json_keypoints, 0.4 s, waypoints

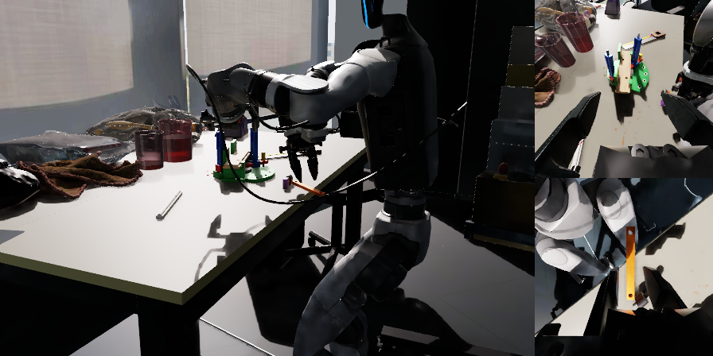R 161 64 28, -31 20 -93, 58 82 -2, 31. L 293 157 142, 34 -77 -54, -91 -41 0, 81. Camera -254 1065 312, 44 -86 -26, -89 -46 0
{"right": {"points": [198.3, 40.1, 139.2, 145.9, 43.2, 28.3, 175.4, 85.0, 27.3]}, "left": {"points": [251.5, 249.6, 206.7, 246.4, 136.8, 141.9, 338.8, 177.8, 142.1]}}

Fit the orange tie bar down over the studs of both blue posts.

{"right": {"points": [195.5, 41.6, 124.7, 152.2, 56.8, 13.3, 163.6, 73.3, 12.9]}, "left": {"points": [251.7, 249.5, 206.8, 246.5, 136.7, 142.0, 338.9, 177.5, 142.2]}}
